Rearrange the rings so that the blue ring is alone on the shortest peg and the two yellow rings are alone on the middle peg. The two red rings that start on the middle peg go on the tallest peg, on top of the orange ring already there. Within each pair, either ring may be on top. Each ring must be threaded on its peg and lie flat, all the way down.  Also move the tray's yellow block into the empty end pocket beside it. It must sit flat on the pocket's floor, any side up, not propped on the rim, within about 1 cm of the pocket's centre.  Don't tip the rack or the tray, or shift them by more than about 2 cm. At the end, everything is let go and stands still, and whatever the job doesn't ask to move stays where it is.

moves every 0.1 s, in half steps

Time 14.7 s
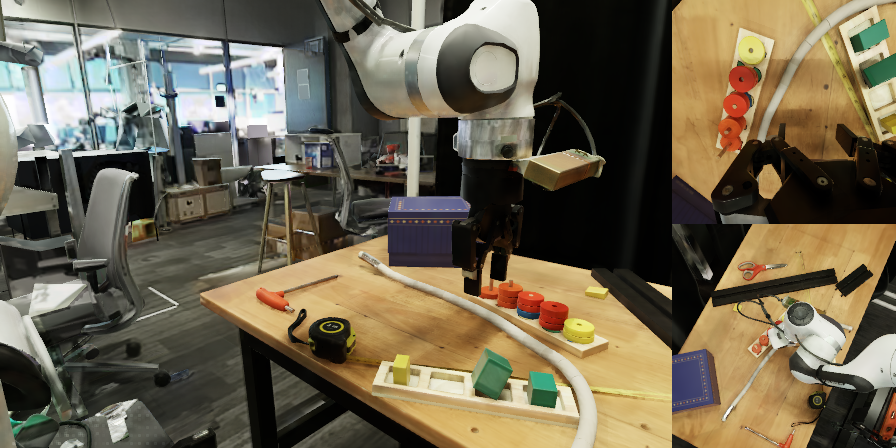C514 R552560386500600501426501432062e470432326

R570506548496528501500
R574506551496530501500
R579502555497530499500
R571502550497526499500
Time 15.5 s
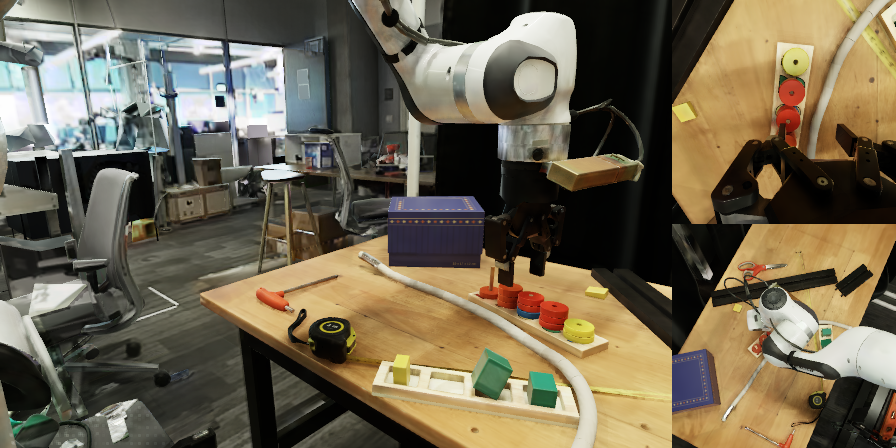C514 R568563396500600501413500450062e479443337

R535510525498516501500
R525506520498512501500
R518506514497512499500
R513508512497510499500
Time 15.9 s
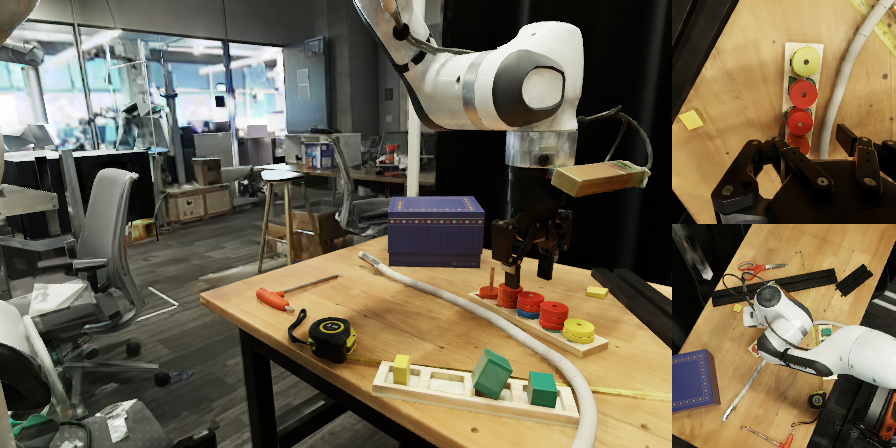C514 R571565398500600500411500454062e481446340

R510510509498510501500
R508512510500512500500
R508510510500510500500
R507506508499508498500
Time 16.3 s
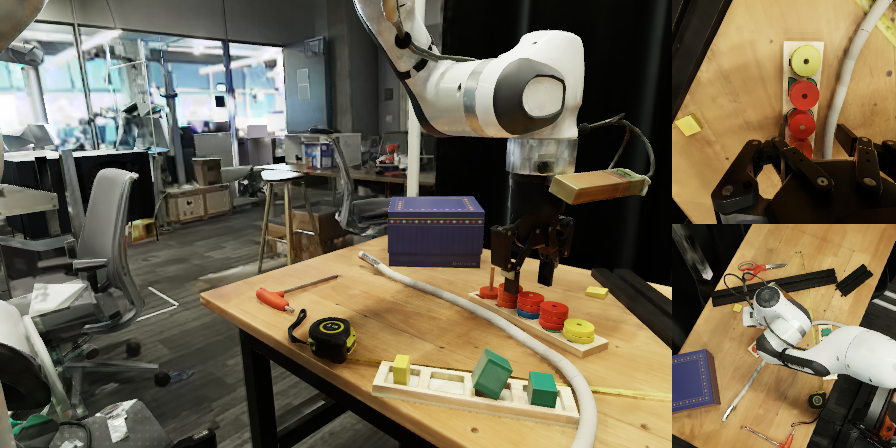C514 R571567399499600500410499457062e482448341

R510500509499506498500
R510496509
R510494509
R507494508
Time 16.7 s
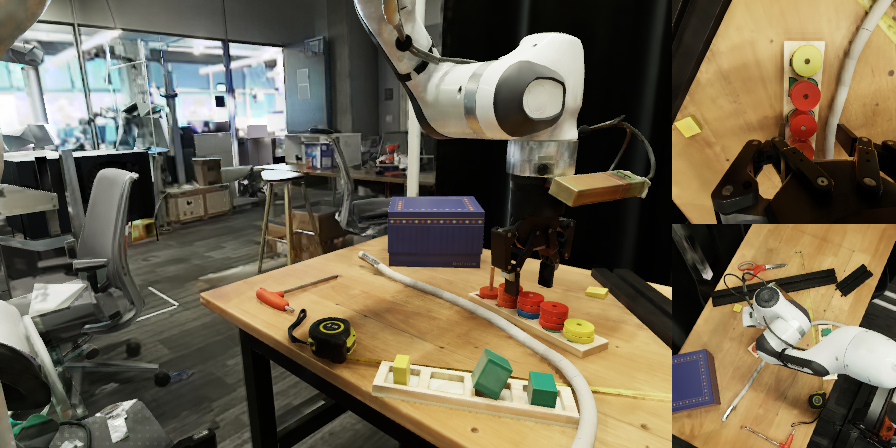C514 R571568399499600500410499457062e482448341

R507494508
R507496506
R503498503
hold
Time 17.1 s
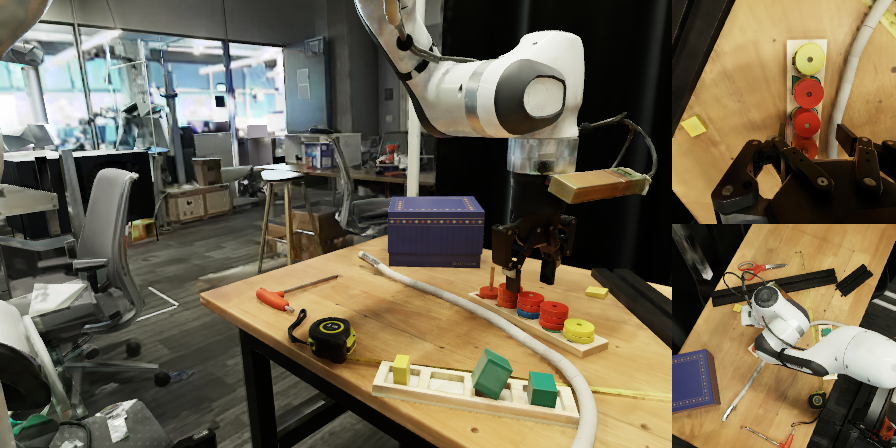C514 R572567400500600500409500459062e482449341

hold
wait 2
R499508498
R500516500
R502522499
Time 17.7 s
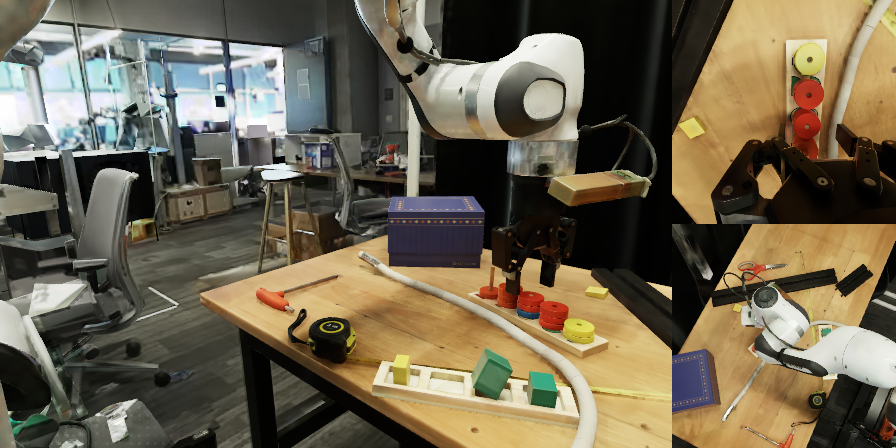C514 R572568400499600500409499459062e483449341

R503518501
R503518503
R504516505
R504518505
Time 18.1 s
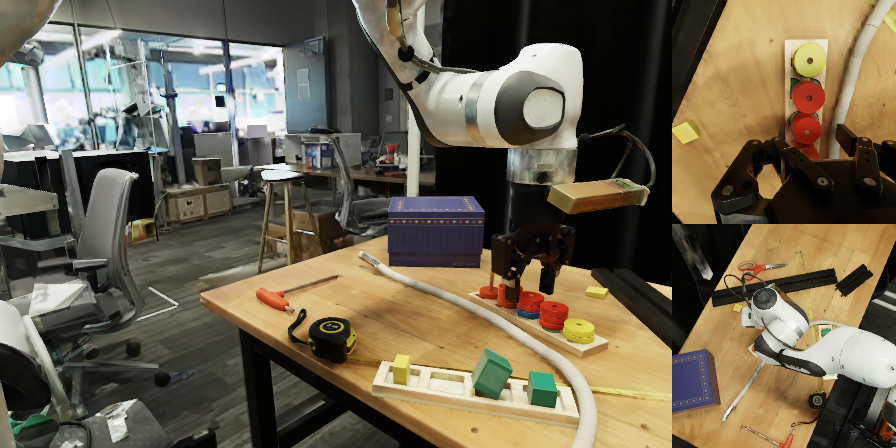C514 R572571399499600498409498459062e483451342

R507520506
R507516506
R507510508
R506506509
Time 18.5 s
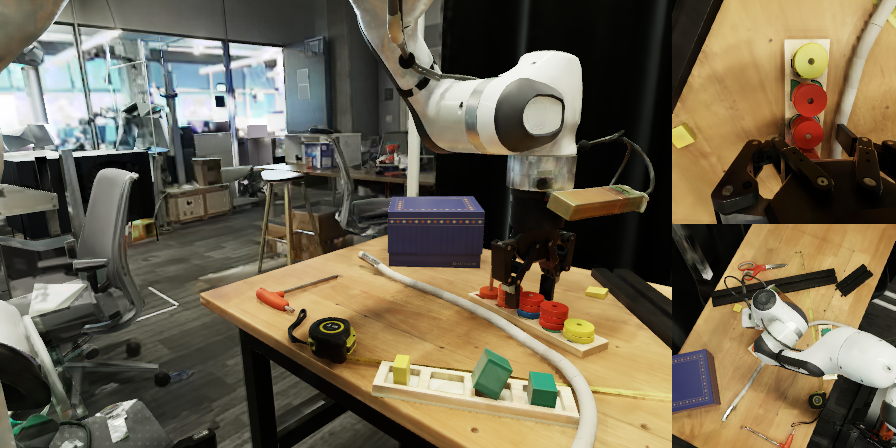C514 R572573399499600498409498459062e484452343

R506502509
R506502509
R506502509
R504502505
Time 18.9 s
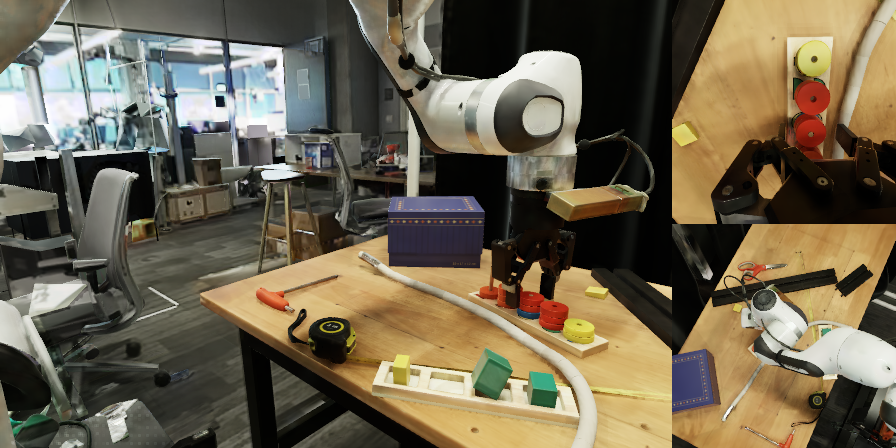C514 R573573400500600499409499459062e484452343

R501502502504500499460
R500502500502500499460
R499502498500500500460
R497500497500500500460
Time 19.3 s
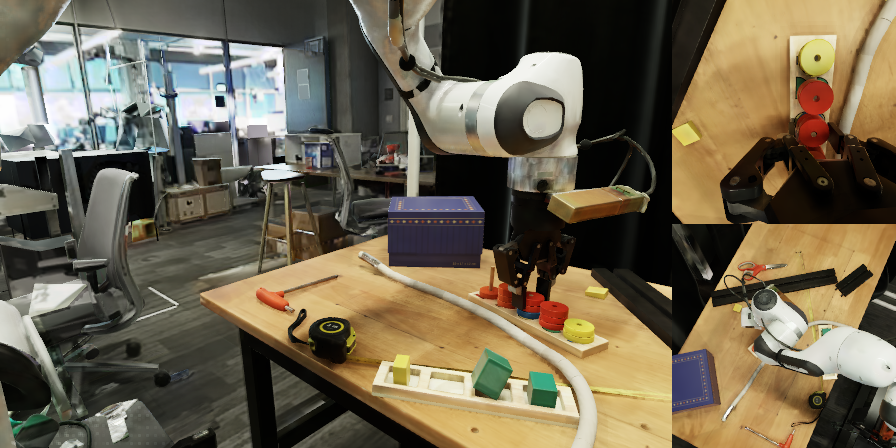C514 R573573400500600500408500460038e484452343

R497500497500500500460
R497500497500500500464
R497500497500500500464
R497500497500500500464
R497500497
R497500497
R497500497
R497500497
R497500497
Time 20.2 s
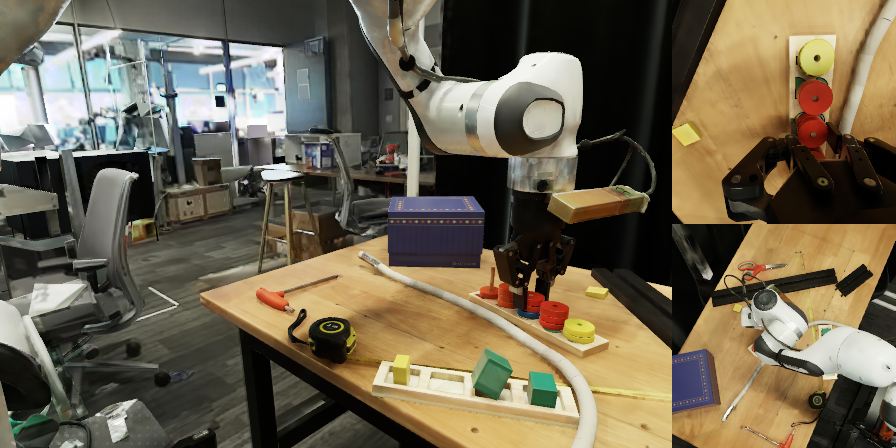C514 R573573400500600500408500460036e484452343

R497500497
R497500497
R497500497
R497500497
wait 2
R495496498
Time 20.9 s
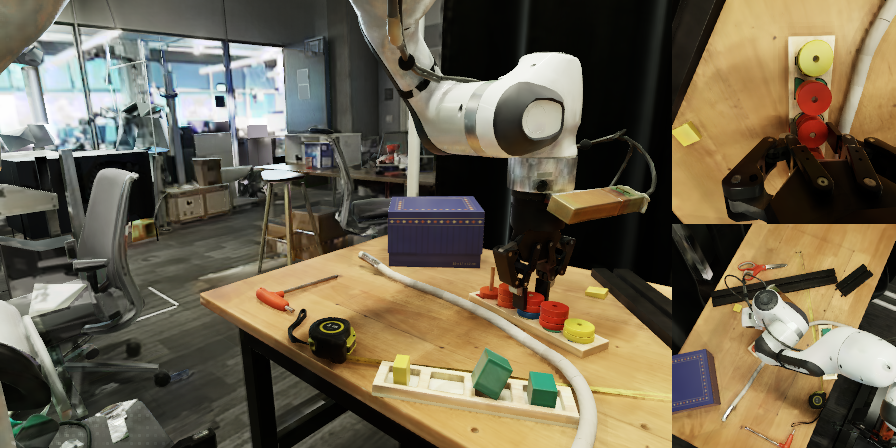C514 R573573400500600500408500460036e484452343

R492494497
R492486497
R495478498
R496468500
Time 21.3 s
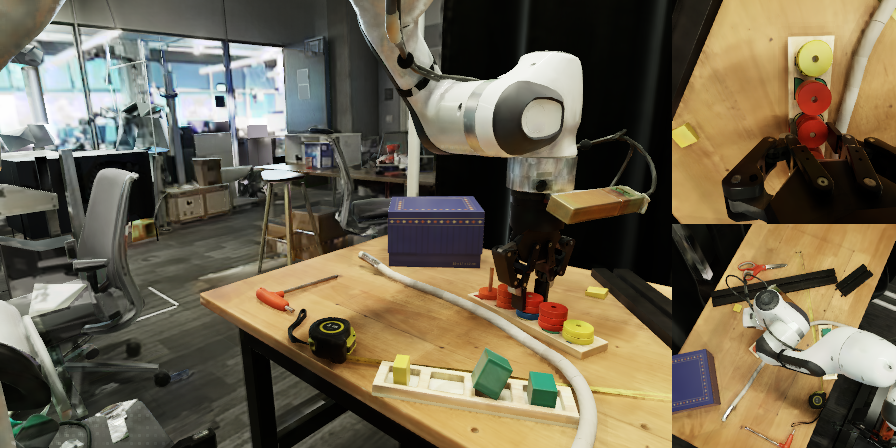C514 R572573399500600500408500460036e484451342

R499458503
R499446503
R498440501
R495438509
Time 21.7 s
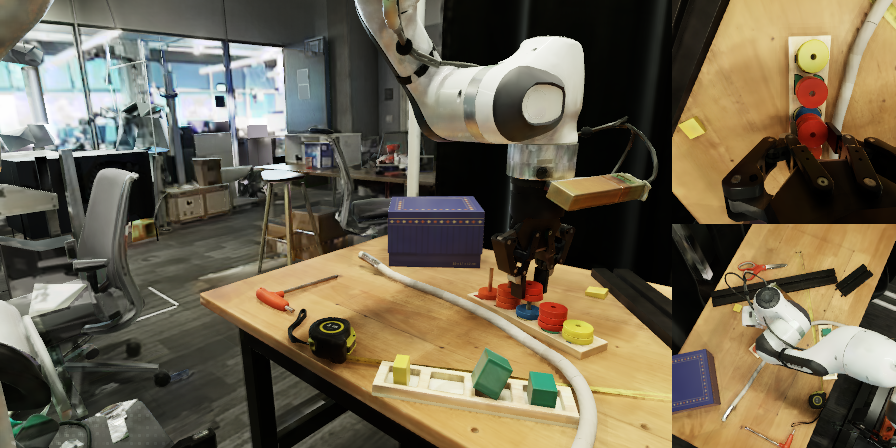C514 R572568400500600502408500460036e483449341

R490438519
R482448541
R480458557494500500490
R484468558493500498490
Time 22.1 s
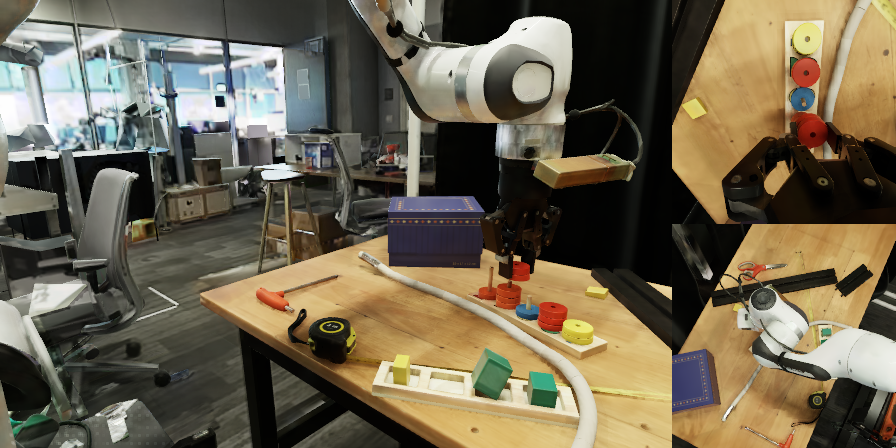C514 R568562405499600503409500459036e480446340

R490476556493500498490
R497480548495502498490
R504484543495502498490
R510488537492502497490
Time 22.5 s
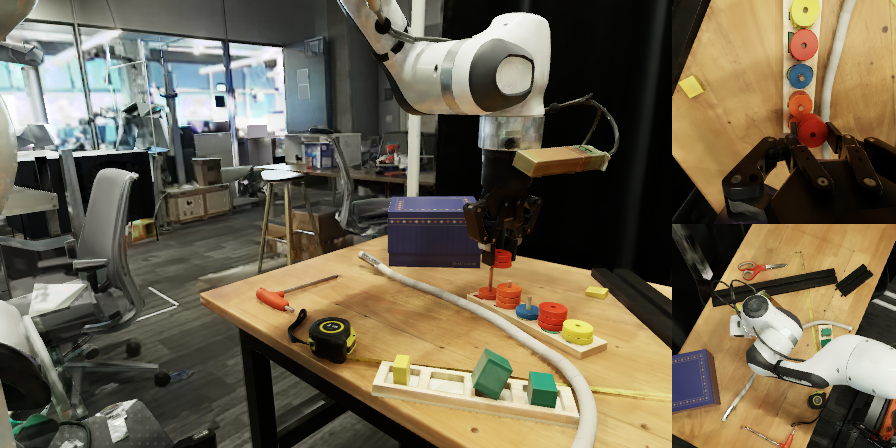C514 R564559412498600503409500458036e479446342

R512490532492502497490
R512492530492502497490
R512494530492502497490
R511492528492502497490
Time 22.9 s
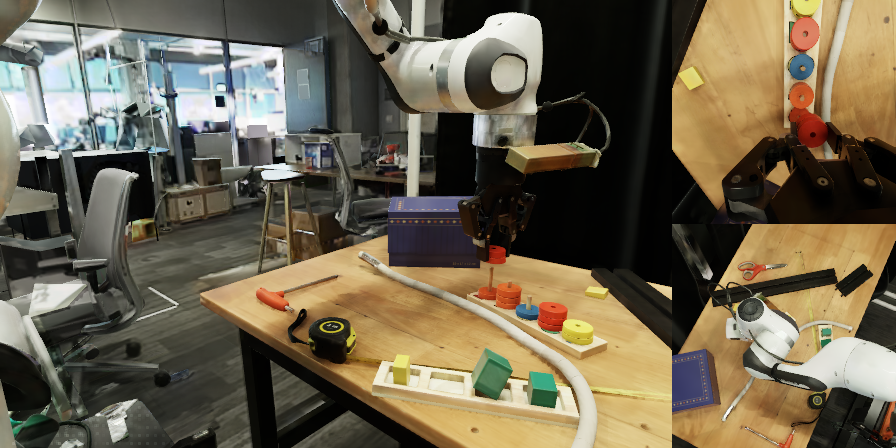C514 R563559415498600503409500458036e478447343

R514492529492502497490
R514492525494502496490
R516494519494504496490
R517494515494504496490
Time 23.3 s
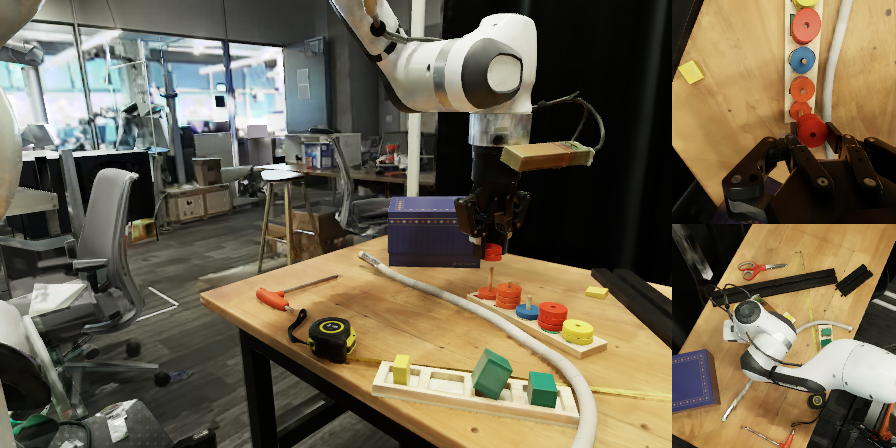C514 R562559417499600503409500458036e478448344

R518494512493502498490
R518494512493502498490
R517494511494502496490
R520494512496502495490
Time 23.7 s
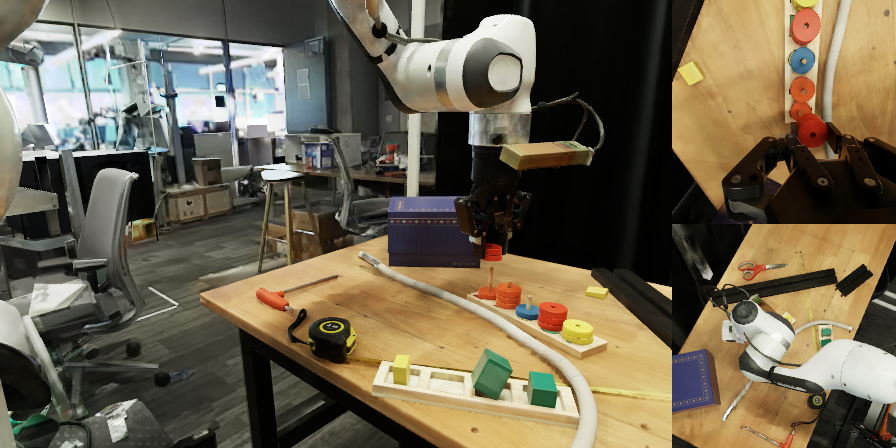C514 R563559417499600501409499459036e479449344

R517494511
R511492506
R508492503
R504494499
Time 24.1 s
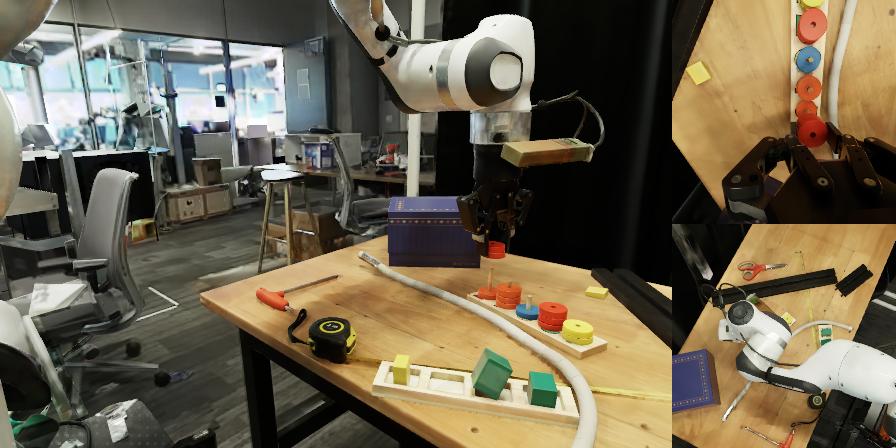C514 R565558419500600500409500459036e479450345

R501496497
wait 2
R497500497
R497500497
R497500497
R497500497
R497500497
R497500497
R497500497
R492502497
R489502494
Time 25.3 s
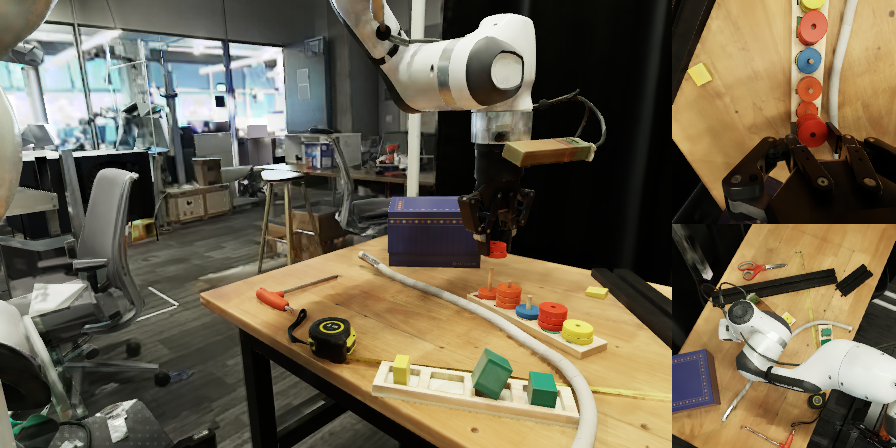C514 R565558418500600500408500460036e479450345

R490508495
R492512497
R494514500
R496516501
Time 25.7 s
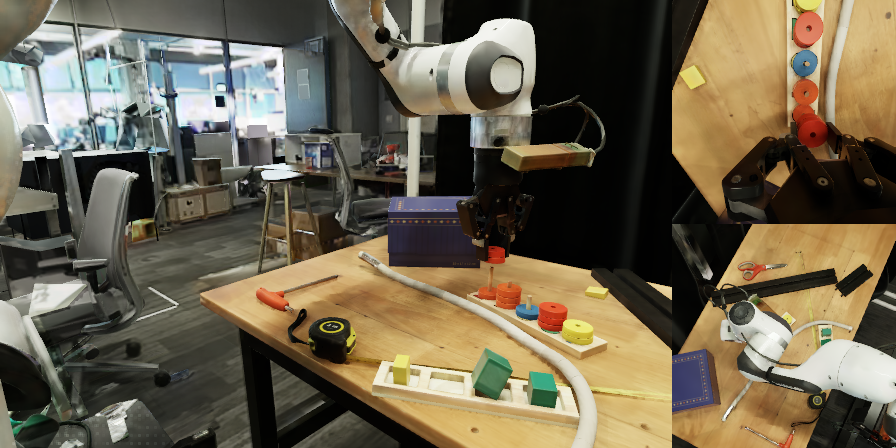C514 R564560417499600499408499460036e479450345

R498514505
R500510506
R501508508
R502506510
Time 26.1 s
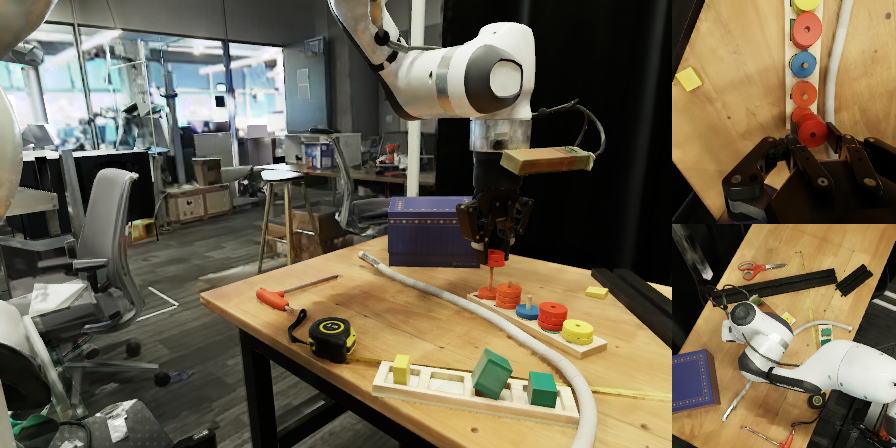C514 R564561417499600498408499460036e479450345

R502506510
R499506509
R498506507
R500506504
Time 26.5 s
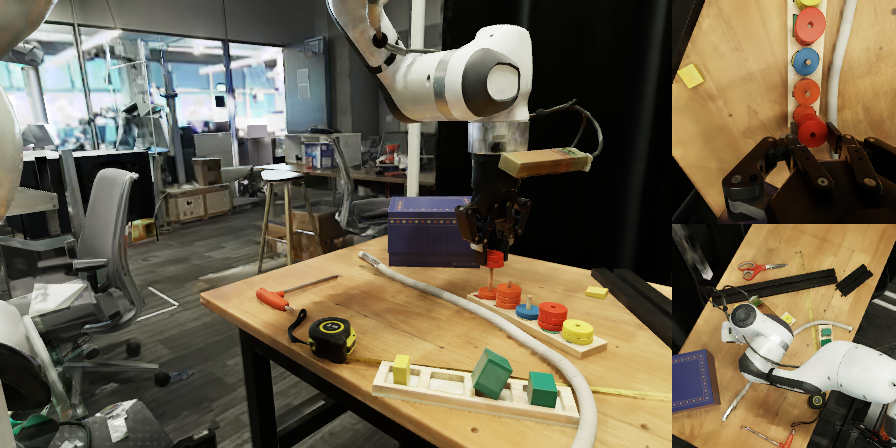C514 R564562418500600500409500460036e479450346

R501504502
hold
R501504502
hold
R501504502
hold
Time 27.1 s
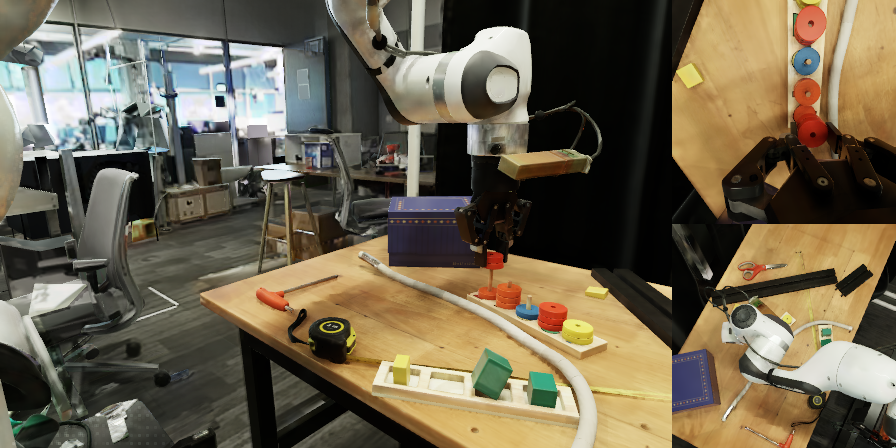C514 R564562418500600500409500460036e479451346

hold
R501502502
hold
R501502502
hold
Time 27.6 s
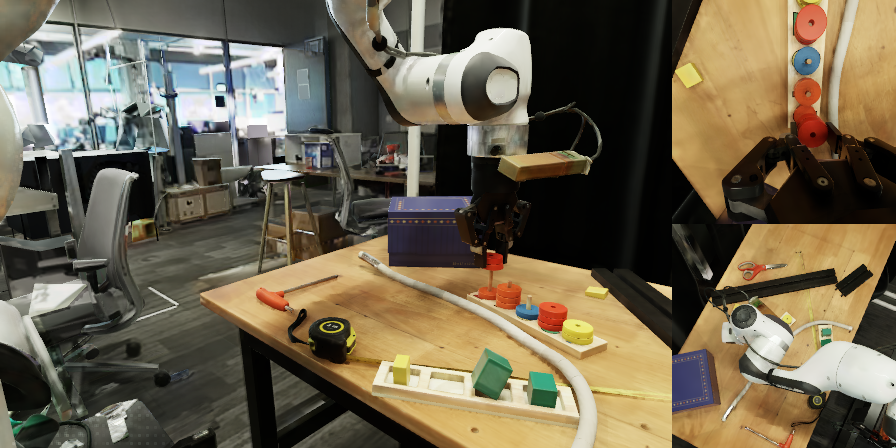C514 R564563418500600500409500459036e479451346

R501504502
R503504501
R503504501
R502504499
R502506499
R503506501
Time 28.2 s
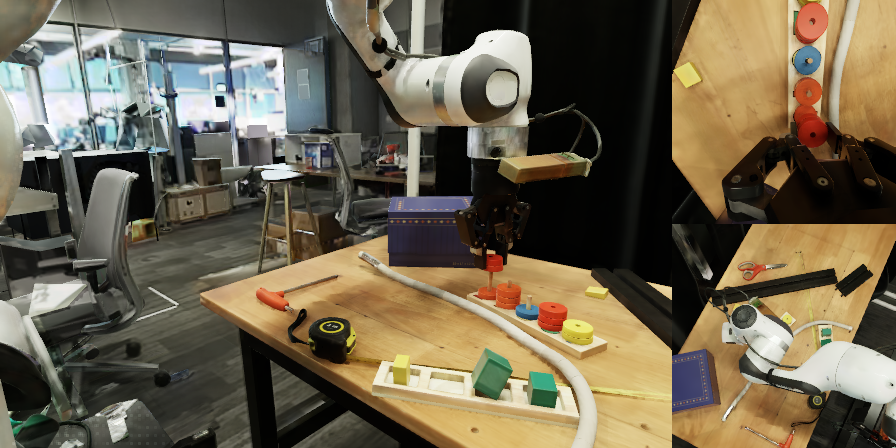C514 R564564418500600500409500459036e479451346

R503506501
R503506501
R503506501
R503506503
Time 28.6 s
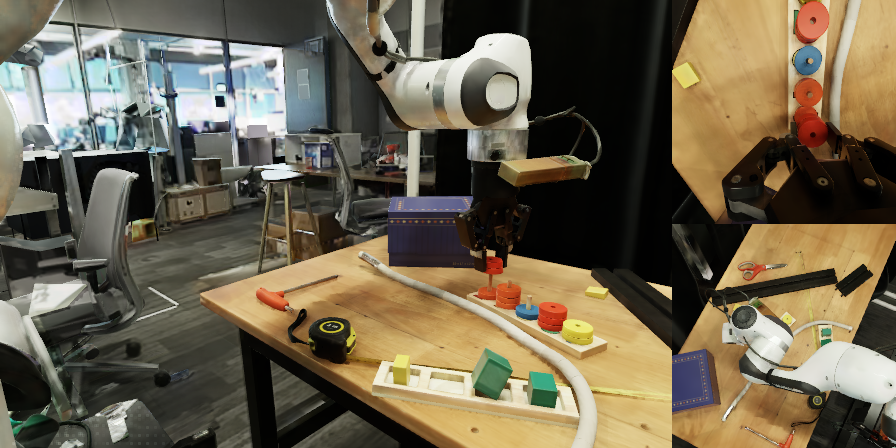C514 R564565418500600500409500459036e479452346

R503506503
R503506503
R503506503
R503506503
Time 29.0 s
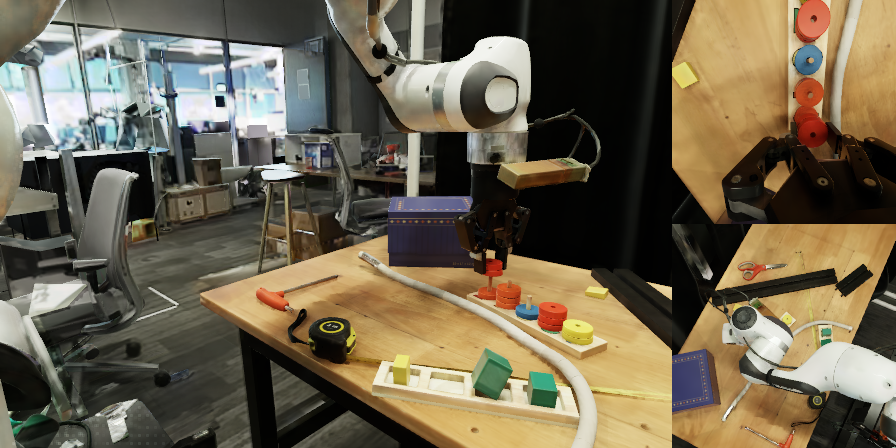C514 R564565418500600500409500459036e480452347

R503506501
R503508501
R503510501
R503510501
R503510501
R503510501
R503510501
R503510501
R503510501
R502510499
R503500501
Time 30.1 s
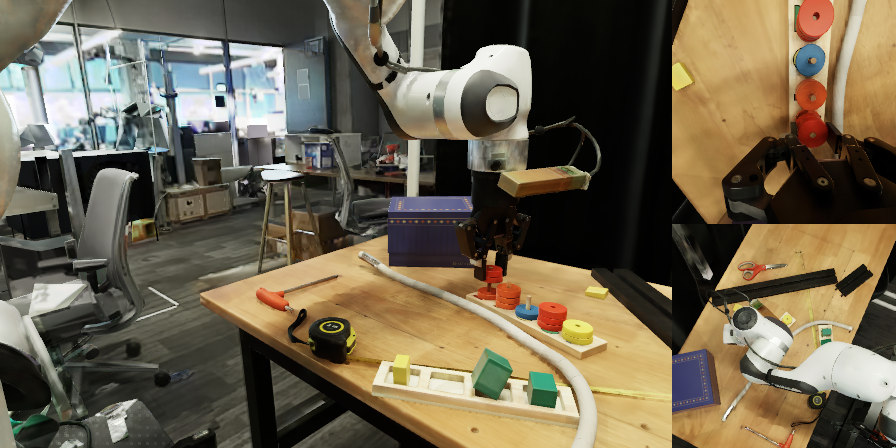C514 R564569418500600500409500460036e480453347

R503488503
R503482503
R501484502
R497490499
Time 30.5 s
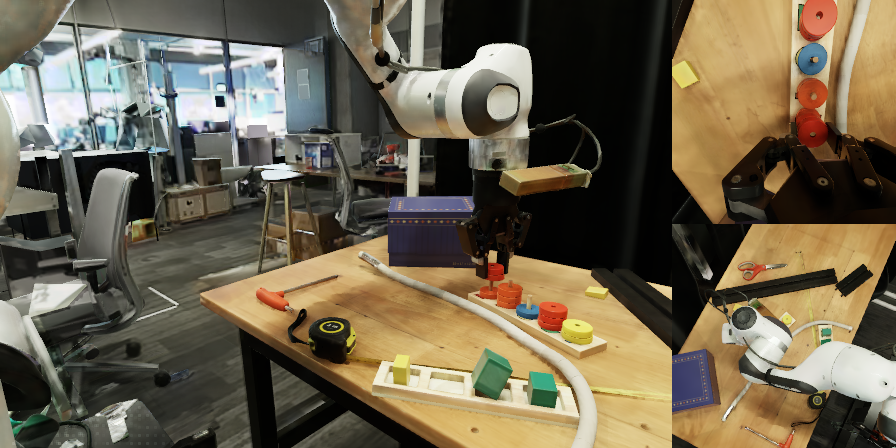C514 R565568419501600500409501459036e481454347

R494492496
R493494494
R493494494
R496498495
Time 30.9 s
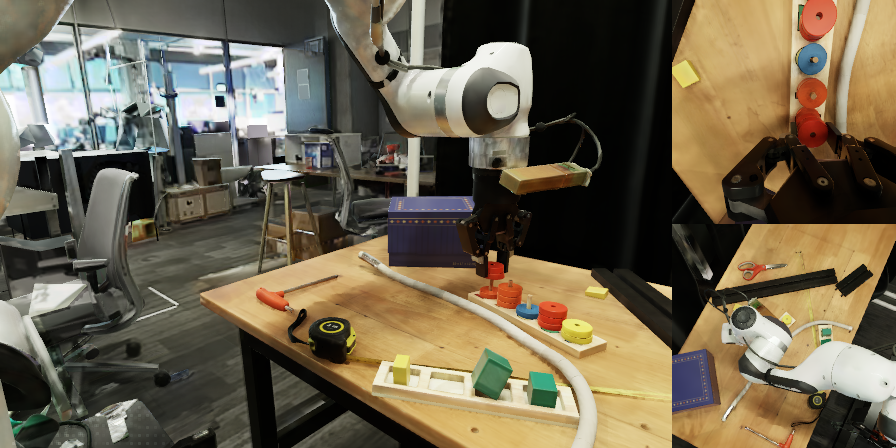C514 R565567419501600500409501459036e481453347

R497504497
R499512498
R502518499
R503528501
R503536501
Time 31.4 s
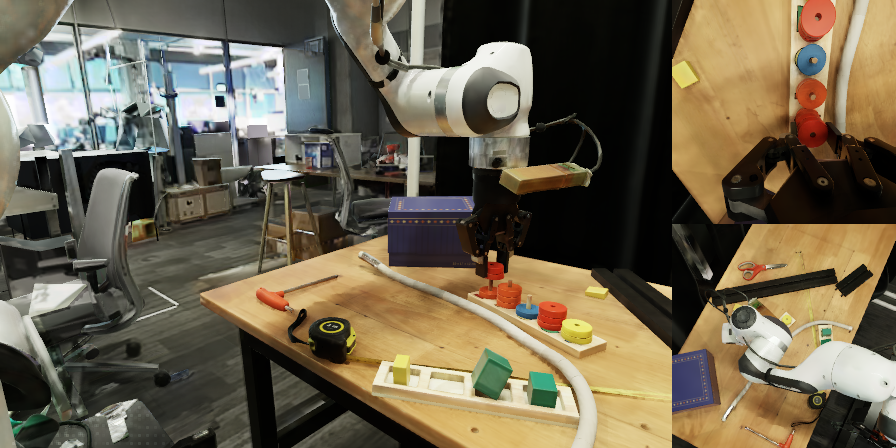C514 R564568418500600500409500459036e481454347

R503542503
R507542506
R507534506
R509526505
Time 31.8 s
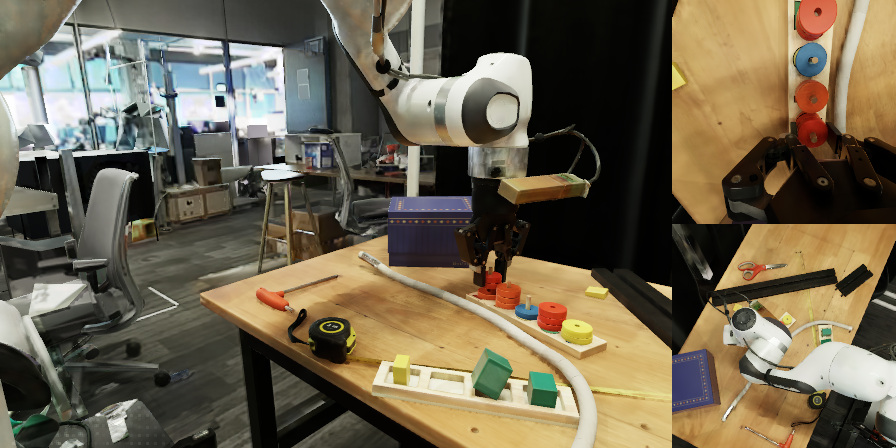C514 R563571418499600499409498460036e481455348

R509518507
R509516507
R510514509
R510514509
R510514509501500497526
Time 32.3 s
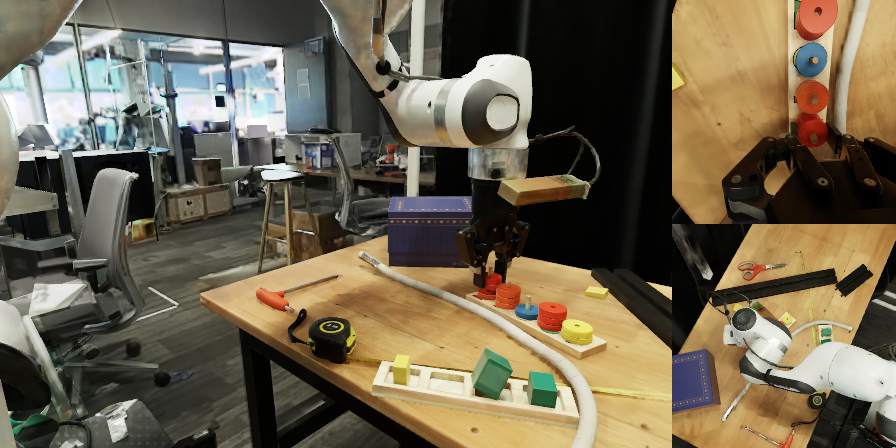C514 R563571418499600499409499460036e481455348

R509514507501500497526
R509514507501500497526
R507512506502500499519
R504506505502500499511
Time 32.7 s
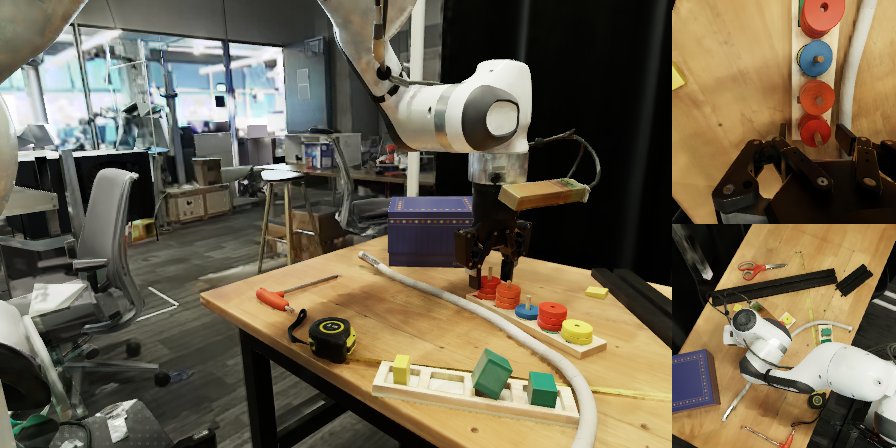C514 R564573418500600500408500460061e482456349

R503502503
hold
hold
hold
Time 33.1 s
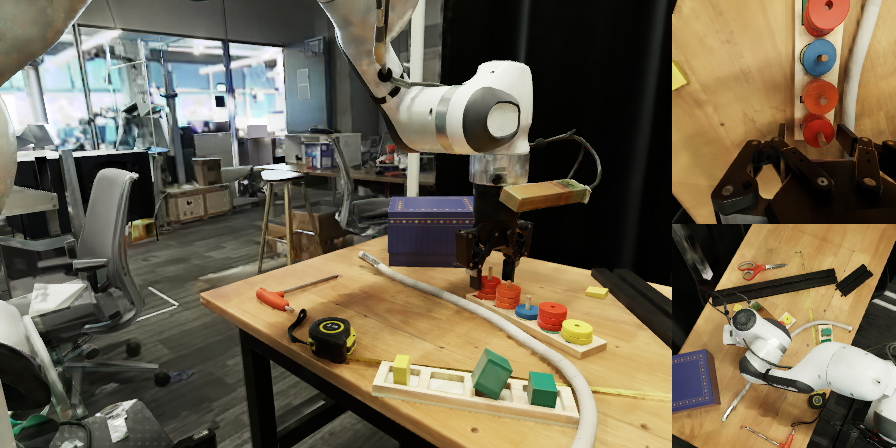C514 R565573419500600500409500460062e482456349

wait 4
R497490499
R497478499
R501464487
R505452474
R514458443
R518468415
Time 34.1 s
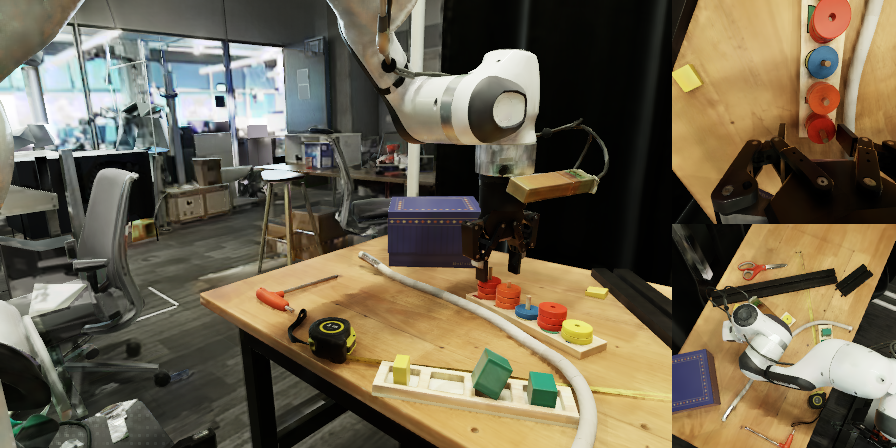C514 R567570418501600502409502460062e482455347

R520480393
R518488386
R508490406
R500490429
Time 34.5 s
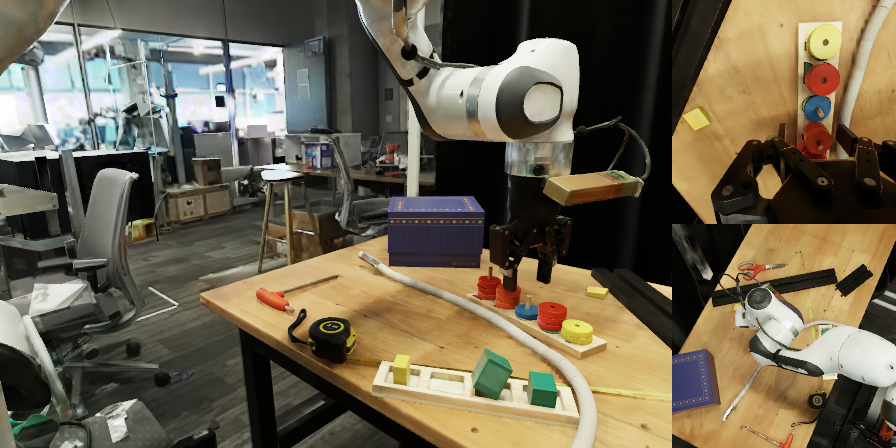C514 R574568404499600501408500460062e485452342

R490490457
R483490474
R483490483
R484490487
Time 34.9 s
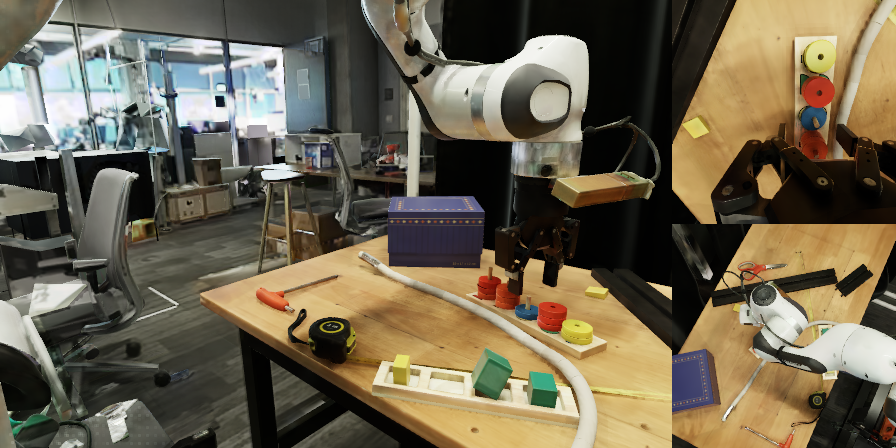C514 R574568401499600501408499460062e485450341

R485490489
R485492489
R487492488
R491492488
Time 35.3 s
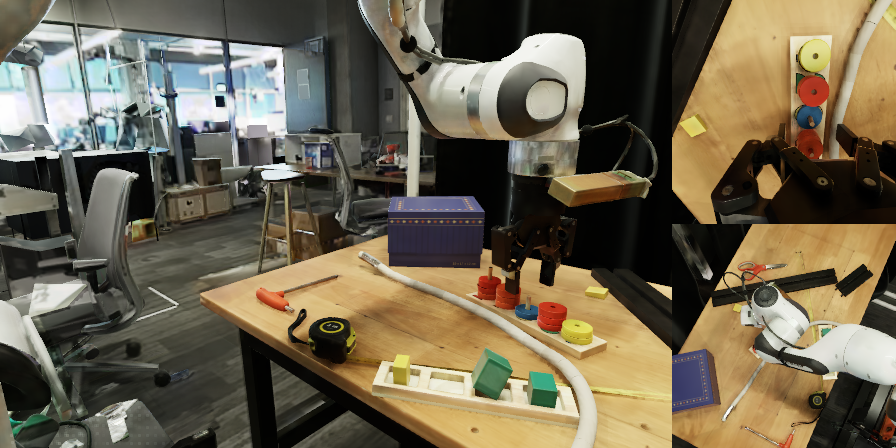C514 R572568400499600501408500460062e484449340

R496494491
R502498493
R503502497
R504504500
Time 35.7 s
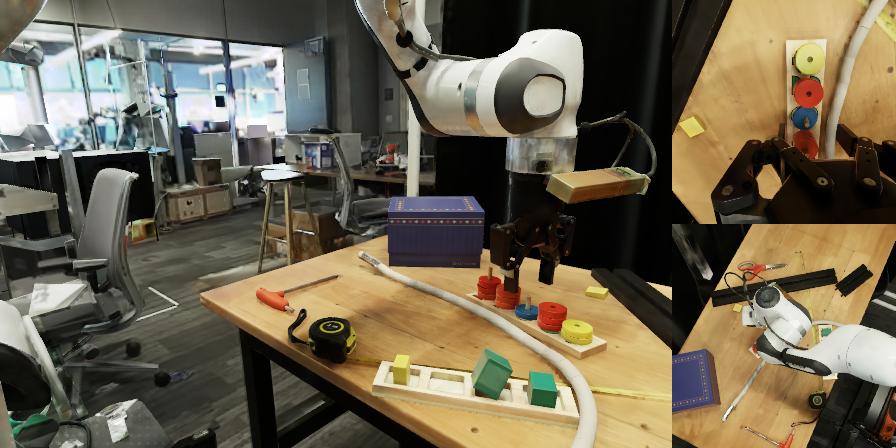C514 R571567399500600500409500459062e483448340

R504504500
R505502502
R503502503
R503502503
R503502503
R503502503
R503502503
R503512503
R503520503
R503530503
R503534503
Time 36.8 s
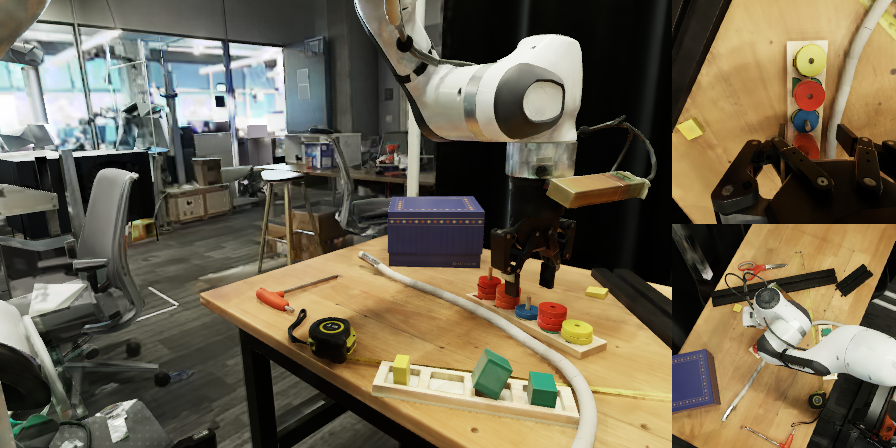C514 R572569399500600500409500459062e483448340

R501532504500498500500
R500528506
R498520507
R498518507
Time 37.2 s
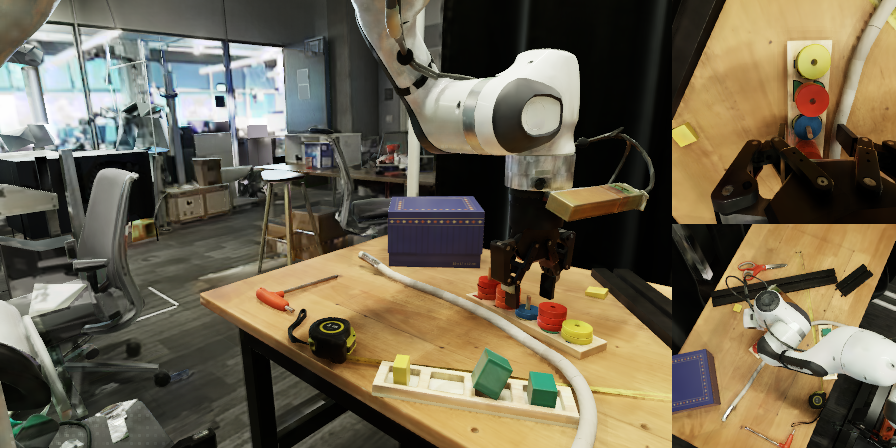C514 R572573398501600499409500459062e484450342

R498520507
R498522507
R498518507
R498512507
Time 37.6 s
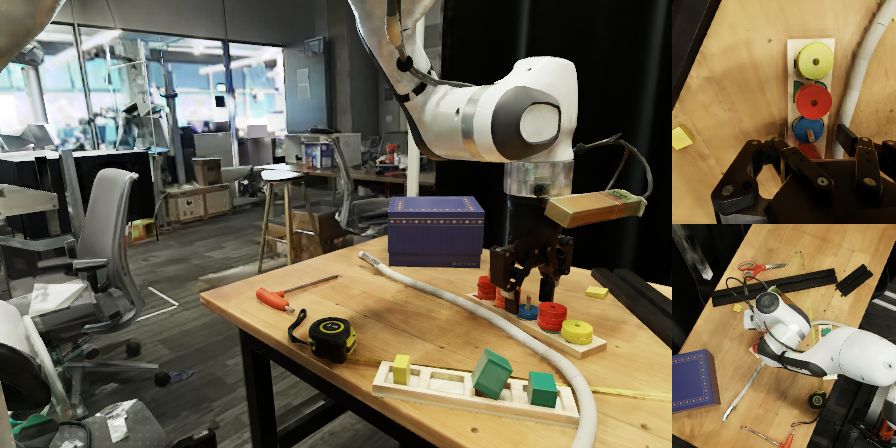C514 R572575398501600498409500459062e484451342

R498508507
R498504507
R500504506
R502502506
